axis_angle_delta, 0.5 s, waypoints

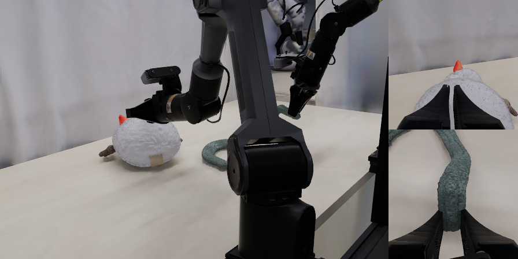R 242 -244 125, 34 5 -94, 16 -99 1, 19. L 474 54 142, 94 -25 -22, -26 -97 -3, 5. Camera -272 784 370, 61 -75 -26, -77 -63 0

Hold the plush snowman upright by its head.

right rotation: 0.16 -0.40 -0.90 0.5; gripper: 0.0
left position: 4.8 -5.1 8.0; rotation: -0.37 0.30 -0.88 10.3; gripper: 5.3
